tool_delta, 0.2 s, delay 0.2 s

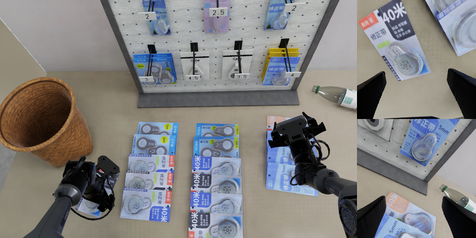R 277 798 414, 5 40 91, 91 -40 13, 83. L -355 840 204, -18 98 -1, 77 14 -62, 89. Camera 927, -9 87 48, 99 11 0

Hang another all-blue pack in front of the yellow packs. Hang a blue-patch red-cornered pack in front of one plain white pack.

R442496415524472442501 L527546474512518551501
